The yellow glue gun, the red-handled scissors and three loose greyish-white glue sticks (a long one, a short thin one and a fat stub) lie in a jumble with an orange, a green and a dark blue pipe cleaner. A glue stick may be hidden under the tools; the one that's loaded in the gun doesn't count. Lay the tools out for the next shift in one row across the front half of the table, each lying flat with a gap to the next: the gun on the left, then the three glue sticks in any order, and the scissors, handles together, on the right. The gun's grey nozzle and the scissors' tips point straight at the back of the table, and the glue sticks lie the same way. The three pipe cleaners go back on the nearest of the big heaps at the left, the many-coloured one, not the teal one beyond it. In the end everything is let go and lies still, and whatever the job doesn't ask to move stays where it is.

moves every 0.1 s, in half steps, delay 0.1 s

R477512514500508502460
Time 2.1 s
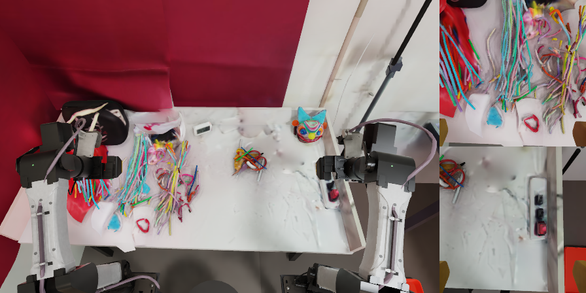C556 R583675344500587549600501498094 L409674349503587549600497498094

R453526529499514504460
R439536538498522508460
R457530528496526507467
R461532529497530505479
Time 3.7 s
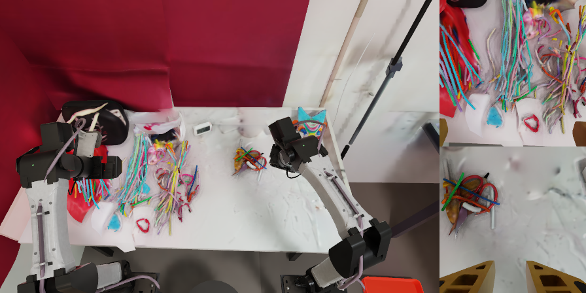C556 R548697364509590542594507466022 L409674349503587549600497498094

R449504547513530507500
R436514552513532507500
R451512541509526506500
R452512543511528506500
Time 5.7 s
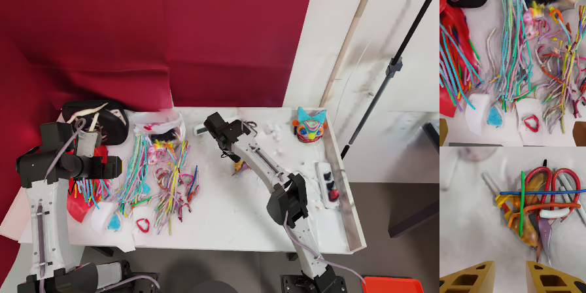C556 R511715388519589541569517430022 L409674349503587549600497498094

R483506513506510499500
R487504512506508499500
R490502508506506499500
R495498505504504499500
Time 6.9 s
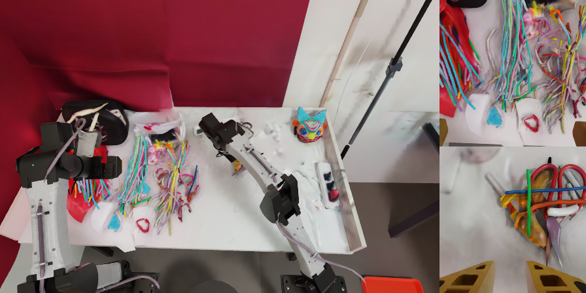C556 R509716390522588542566518427022 L409674349503587549600497498094

hold
hold
hold
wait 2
R500496498
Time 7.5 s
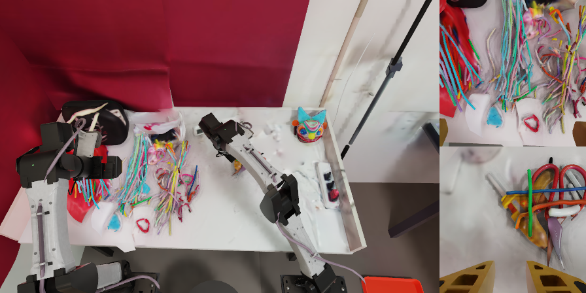C556 R509717390522588543566519427022 L409674349503587549600497498094

R500494500
R500494500
R507518504496500499500
R515538505491500496500
R523550507487500493500
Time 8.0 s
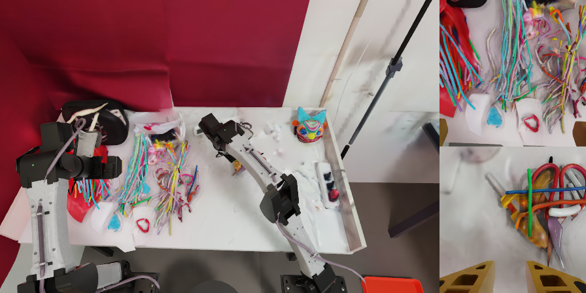C556 R509718390522588542566518427022 L409674349503587549600497498094

R517540506489500496500
R521548508487500495500
R523556509485500495500
R523558509485498493500
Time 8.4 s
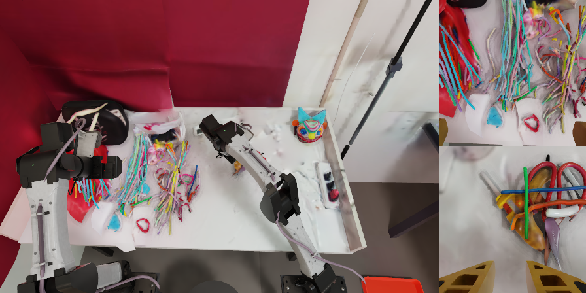C556 R510720390524588540566516427022 L409674349503587549600497498094

R521556506485498493500
R519552508487498495500
R517548508487498495500
R519548506487500495500
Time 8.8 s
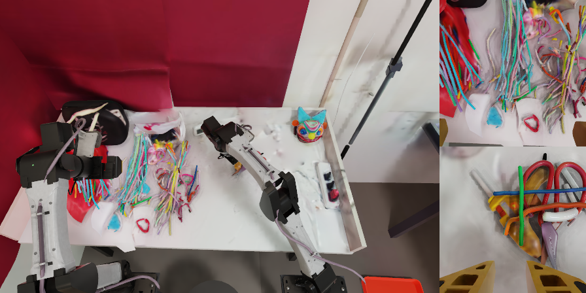C556 R512724390525589538567512427022 L409674349503587549600497498094

R519548506487500495500
R517540506488500498500
R515532505490500498500
R513526505492500498500
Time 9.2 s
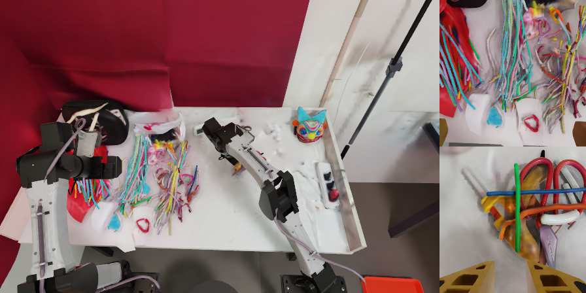C556 R512728391527590535567509426022 L409674349503587549600497498094

R511526504492498498500
R511526504492498498500
R511526504492498498500
R511524504492500498500
R506518501
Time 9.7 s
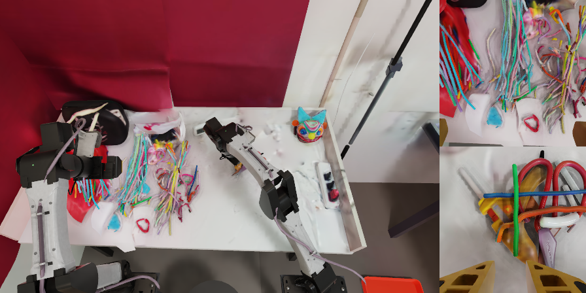C556 R514729391527590533567507426022 L409674349503587549600497498094

R500506500
R498490500
R498486502
R498488502
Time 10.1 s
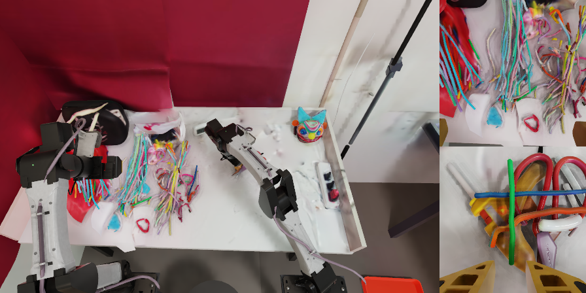C556 R514732391527591531567505426022 L409674349503587549600497498094

R498488502
R500492500
hold
hold
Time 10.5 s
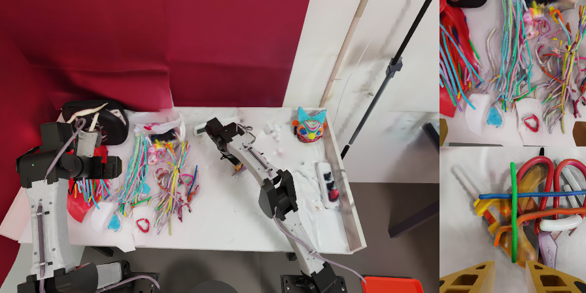C556 R514731392527591532567506426022 L409674349503587549600497498094

hold
R507516504496500497500
R516536511491500494500
R518542514491500494500
R517550518493500496500
R512540511
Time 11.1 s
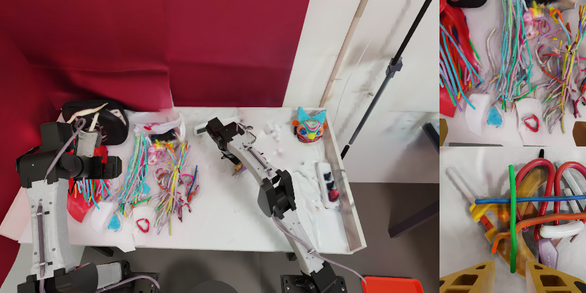C556 R516734393529591529567503426022 L409674349503587549600497498094

R507530507
R505528503
R506524501
R506518501
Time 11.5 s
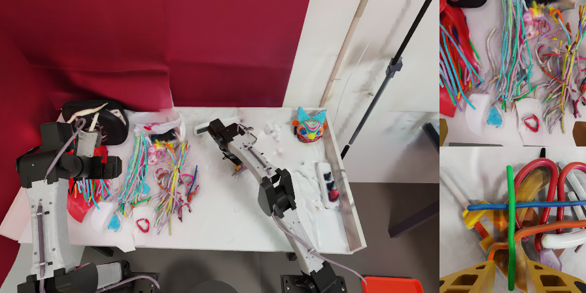C556 R517737394529591529567502426022 L409674349503587549600497498094

R504514503
R504514503
R504512503
R504512503498500500495
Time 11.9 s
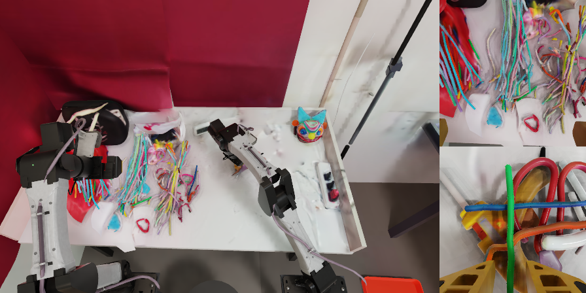C556 R517737394529591528567502426022 L409674349503587549600497498094

R502512498498500500495
R500510498498500500494
R500508498498500500494
R498500500500500500494
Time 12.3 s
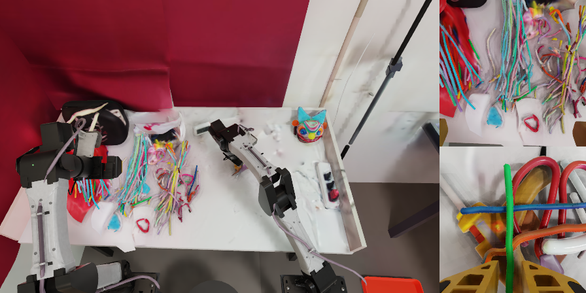C556 R517739394529592528567501426015 L409674349503587549600497498094

R498500500500500500495
R500500500500500500495
R500500500500500500495
R500500500500500500495
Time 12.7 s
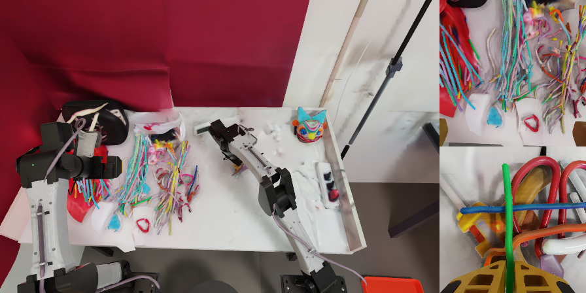C556 R517739394529592528567501426004 L409674349503587549600497498094

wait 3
R497494504502500500507
R495490505
R492478509504500501500
R490466510507500504500
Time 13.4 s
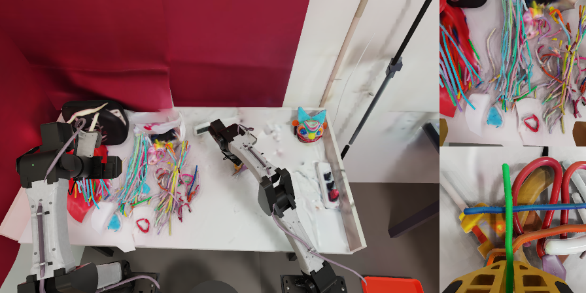C556 R517739394529592528567501426004 L409674349503587549600497498094

R490448500511500504500
R493432486513500505500
R497438483511500504500
R495428493515502507500
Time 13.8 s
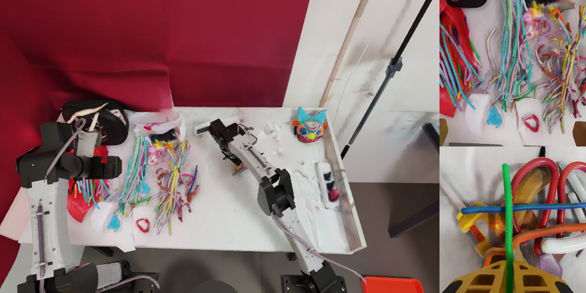C556 R517738394529592527567500426004 L409674349503587549600497498094

R492430498515502507500
R492444498513502505500
R492450498511502504500
R492452498511500504500
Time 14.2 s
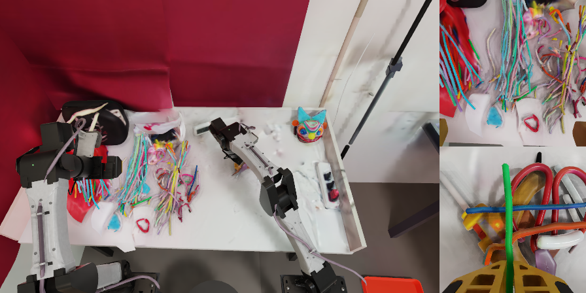C556 R518735393528592529567502426004 L409674349503587549600497498094

R492454500511500504500
R494464501510500502500
R496484501
hold
